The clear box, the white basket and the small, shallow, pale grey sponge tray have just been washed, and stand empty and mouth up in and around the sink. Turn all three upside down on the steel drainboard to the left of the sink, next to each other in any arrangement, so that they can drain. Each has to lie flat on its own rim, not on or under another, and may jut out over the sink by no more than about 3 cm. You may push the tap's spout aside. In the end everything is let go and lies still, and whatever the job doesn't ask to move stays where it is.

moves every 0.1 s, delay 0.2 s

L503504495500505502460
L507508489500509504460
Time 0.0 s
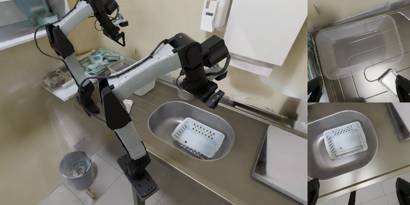C540 R547603376538588528559500419098 L452604506537588529560501420098

L511515481499516507460
L514520475499521509475
L513523473499524511484
L512524473499525512500
L511525474499526512500
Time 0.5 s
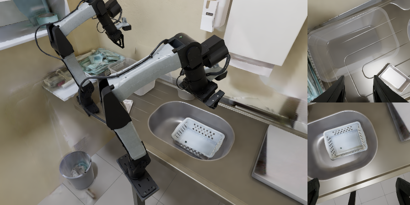C540 R547603376538588528559500419098 L456608500536591523547504412037

L510526475498526512500
L510526475498526512500
L510525475498527512500
L510525475497527512500
L510526476497527511500
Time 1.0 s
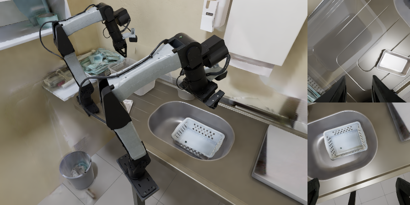C540 R547603376538588528559500419098 L462617490528595510516506401035

L510526476496527511500
L510526475496527511500
L510525475496528511500
L508526474495528511500
L505526474495528511500
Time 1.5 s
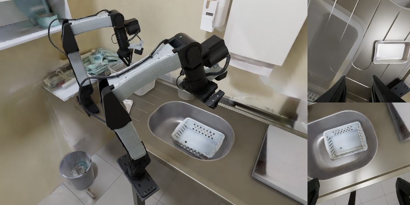C540 R547603376538588528559500419098 L467626481517599500482503402035

L503526474494527511500
L502526473494527511500
L501526473494527512500
L499526472494528512500
L498526473494528512500
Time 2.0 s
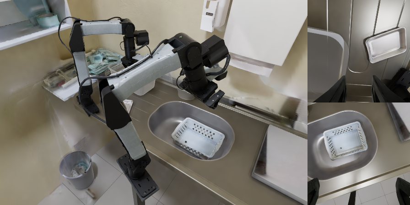C540 R547603376538588528559500419098 L471636473503600493451495413035

L497526473494528511500
L497526474494527512500
L497527474494527512500
L497527475495527512500
L497527476495528511500
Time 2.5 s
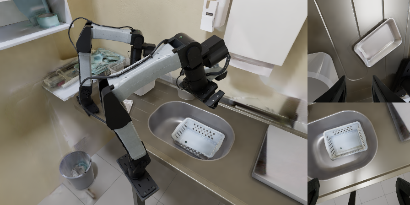C540 R547603376538588528559500419098 L473646463487599490426483434035

L497527477495528511500
L496528480495528512500
L495528482495527512500
L494526486496528512500
L493522489496526511500
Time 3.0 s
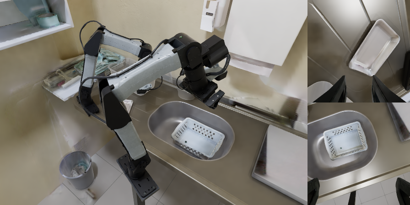C540 R547603376538588528559500419098 L474657454472596492412471463035

L493514493497520509500
L493511496497519509500
L492509498498518509500
L491509497498517509500
L491506498498514509500
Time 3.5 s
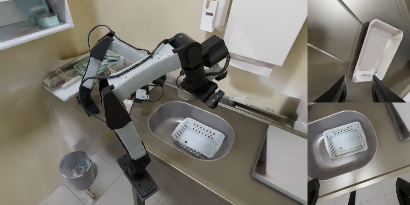C540 R547603376538588528559500419098 L474666450462592498408462488035

L491504499498513508500
L490504500498512509500
L490505499498513510500
L489506499498514511500
L489504499499512510500
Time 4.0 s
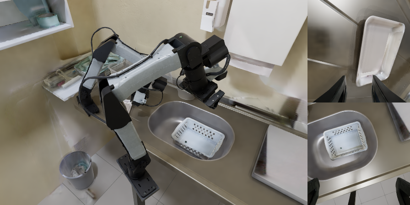C540 R547603376538588528559500419098 L473669450457590503410457503035

L490499500499509508500
L491496500499505507500
L491496500499503506500
L491496500499502506500
L491496500500502506500
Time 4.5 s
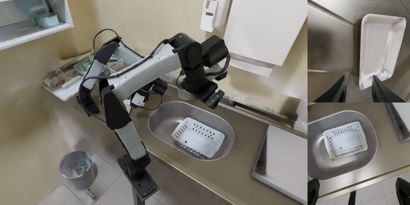C540 R547603376538588528559500419098 L472672450454589507412454512035

L491496500500502506500
L492496500500501505500
L494497499500501504500
L497498499
hold
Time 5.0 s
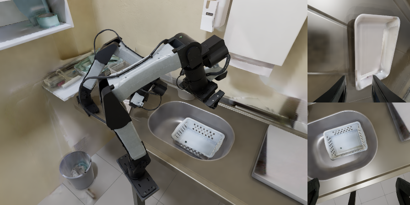C540 R547603376538588528559500419098 L471671450451587507414450514035

hold
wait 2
L498509498
L495516496500501499500
L495517496
L493519497
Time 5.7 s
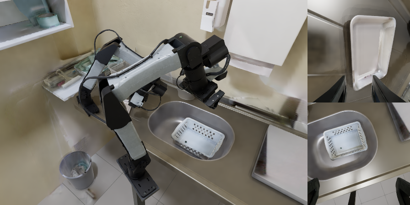C540 R547603376538588528559500419098 L470671450449586508416448515035

L495519500
L495518501
L496516501
L498514501499499497500
L498513501
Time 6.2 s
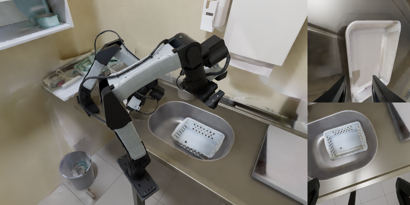C540 R547603376538588528559500419098 L466676449448585509417447516035

L499510500
L500509500
L502508500500500498485
L505510499500499498485
L504509500500499498492
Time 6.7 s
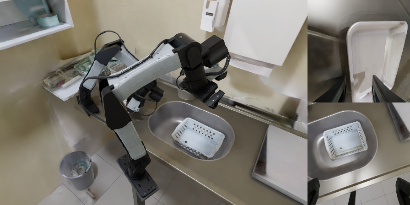C540 R547603376538588528559500419098 L465679449448585509416447516032

L504507500500499498479
L504506500500499498479
L503505500500499498493
L503505500
L503504500
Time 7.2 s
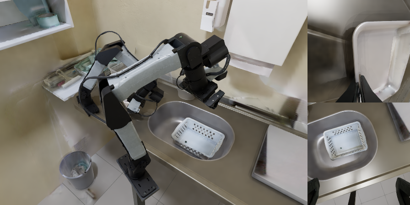C540 R547603376538588528559500419098 L466680449448585509416448516005

L503504500
L503504500
L503504500
L502504500
L502504499
L502504499
L502504499
L502504500
L502504500
L504490500
L505475500
L504462503501498493496
L501448507503497489496
L493448509503497491496
L486445515505495488496
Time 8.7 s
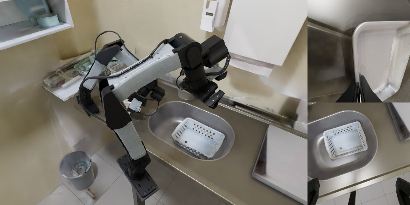C540 R547603376538588528559500419098 L469678449453588508414452515004

L477449521507492487496
L473450527509490485496
L477449530510489481496
L480453533510489479496
L479458535511489479496
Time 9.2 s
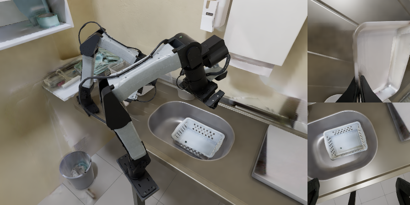C540 R547603376538588528559500419098 L466662454472596510404472506004

L480462537511488479496
L481463539512488479496
L486473528509492485496
L487473529510492486496
L488473531510491485496
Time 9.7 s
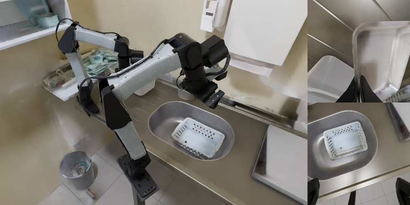C540 R547603376538588528559500419098 L461648467498598518401500489004

L489477526508493487496
R494504511501501504460 L488472529510492484496
R488507522502503507460 L489470530511492483496
R481512532503505511471 L490469531511491483496
R478515536502508514491 L492468531512491483496
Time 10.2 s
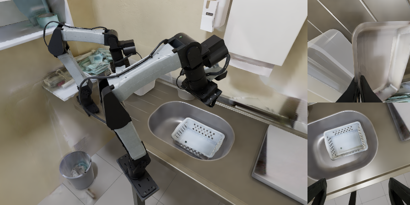C540 R547603377537588528559501419069 L458641477512595527404518477004

R478516534502510515495 L495470527511493484496
R478516533501512515500 L496472525511494484496
R478514532500513514500 L496471524511493484496
R478513533500513514500 L496470523511493483496
R486508521500511510500 L497475517509495487496
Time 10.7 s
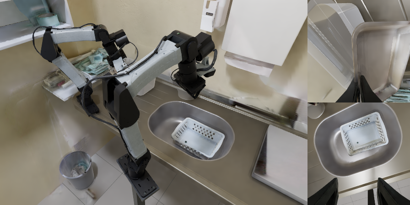C540 R538609393523592531556513418051 L456633487525589539413538468004

R487505522500512509500 L497475517509495487496
R484504525500511509500 L498474518510494486496
R478505534500510511500 L497471522511493484496
R484505524500509508500 L497473517510495487496
R483505524500511509500 L497472517510494486496
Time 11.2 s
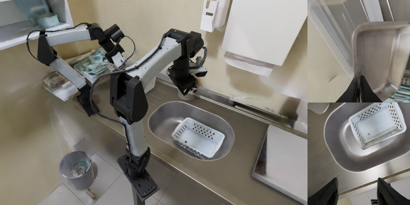C540 R531613405513595529545520413051 L455627494533582547422552465004

R480503526500511509500 L497471518511493485496
R475504535500511510500 L495468522512491483496
R482505526500509508500 L496471517510493486496
R481506524500510509500 L496470518511493485496
R479504526500511509500 L496469519511492485496
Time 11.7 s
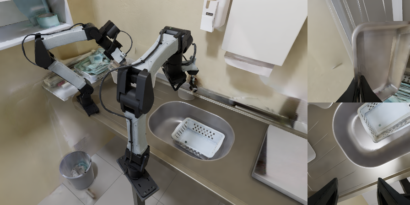C540 R523616417505596527535523409051 L454622500538573556433564462004

R473505534500512510500 L493466522513491482496
R479505527500509508500 L495468517511493485496
R480507525499510509500 L495467517512493484496
R479506527500512509500 L495466519512492484496
R474507534500512510500 L493463522513491482496
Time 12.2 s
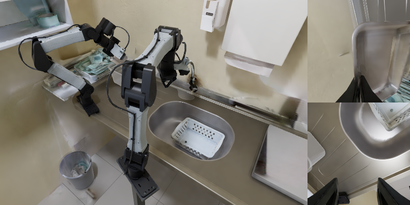C540 R515620427498597526523525406051 L452617506541564565445574461004

R478506526499509508500 L494466517512493485496
R479507526499510508500 L495464517512493483496
R478506528500511508500 L495462518513492482496
R472508534500512509500 L492460522514491481496
R478507526500510507500 L494463515512493483496
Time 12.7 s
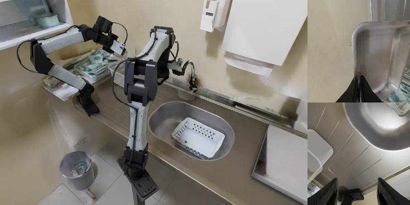C540 R507623437491596525510526404051 L450612513540555573457582463004

R478507526500510507500 L494460516513493482496
R477506527500511507500 L494458517513493481496
R471506534501512508500 L492455522514491479496
R477506526500509506500 L494460516513494482496
R476508525500510507500 L496459517513494481496
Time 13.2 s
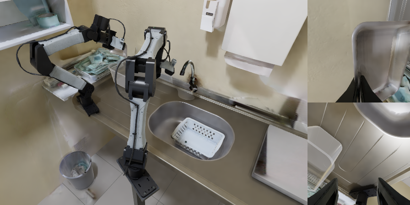C540 R498626448486595527497527404051 L447607521538544581471589466004

R476508527500512507500 L495459519513494481496
R471508533501513508500 L493455523514492479496
R476508526500510506500 L494459516513494482496
R477512525499511507500 L494458517513495481496
R478515526498512507500 L493456519514494480496
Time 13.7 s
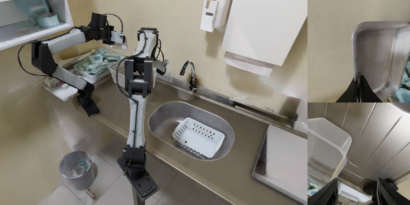C540 R488629459482594530484527405051 L445601529535532588487595471004

R476516530498513508500 L491455523514493480496
R479516524498510507500 L493458516514495482496
R483517519497509506500 L493457513514496483496
R487515515497509505500 L492456510514497484496
R489513515498508504500 L492459510513497485496
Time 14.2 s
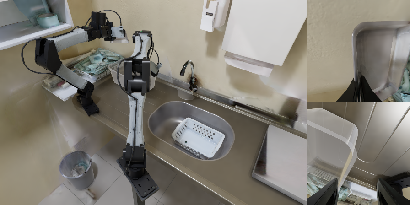C540 R480635468479593531471524407051 L443596538531522592502597476004

R488514513497506504500 L492461508513497486496
R489513510497505503500 L494461505513498487496
R490511509498504503500 L494461502512498488496
R491511505497504502500 L494463501511499489496
R491509506498503502500 L493465501511499490496
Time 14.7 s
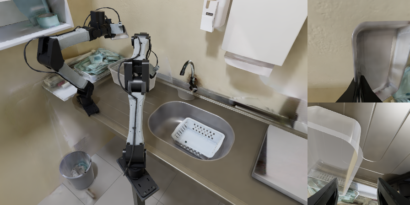C540 R477639473478592531462521410051 L441593543529515595512597481004

R492510507498503502500 L493464501511498490496
R492511507498503502500 L494463501512498490496
R493509505498502502500 L495464499511499491496
R494506503 L494464497511499492496
R494504501 L494465495510499493496
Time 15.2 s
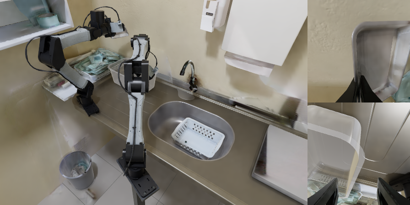C540 R476642475477592531458519411051 L440592546528512595516597483004

R494504500 L495465494510499493496
R495504500 L496466494510500493496
R495504500 L496466494510500493496
R495504499 L496467494510500494496
R497504499 L496472494508500495496
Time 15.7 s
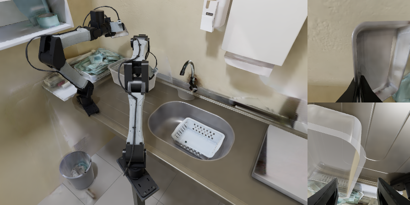C540 R475642476477592531457519412051 L440591546527511596518597484004

R499503498 L497479496506500496496
R500502498 L498490498503500498496
hold
L501506501
L501506501
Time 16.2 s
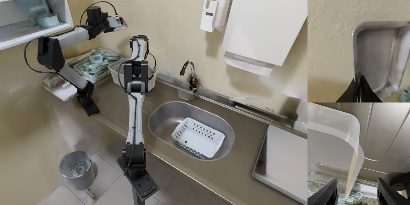C540 R474643476476592530457518411051 L439582545528500596524597493004

L501506501
L501506501
L501506501
L501506501
L501506501
L501506501
L500505501
L500505501
L500505501
L500503501
L500502500
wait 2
